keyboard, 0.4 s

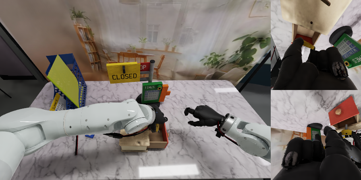R 268 538 305, -76 65 2, 14 20 -97, 30, tips 16 -117 199, 18 -159 197, -3 -121 122, 12 -123 89, 27 -118 103. L 98 555 271, 17 96 -24, 48 13 87, 41, tips -19 109 220, -23 160 202, -22 118 121, -8 119 114, 8 117 107. Camera 704, 0 73 68, 100 0 0

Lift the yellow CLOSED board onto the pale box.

R> r25 w11 i7 q3 l7 z4 L> d1 f32 w1 x41
